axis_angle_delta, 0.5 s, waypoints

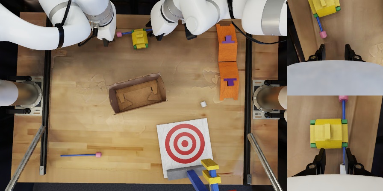R 277 -5 82, -6 40 -92, 99 15 0, 33. L 236 145 149, -1 -3 -100, -100 10 0, 40. Camera -20 20 860, 3 0 -100, 2 -100 0

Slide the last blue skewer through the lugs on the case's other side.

right position: -2.3 5.0 2.1; rotation: -0.94 -0.31 0.13 3.5; gripper: 3.4
left position: -8.8 1.7 12.7; rotation: -0.01 -0.04 -1.00 32.0; gripper: 4.1
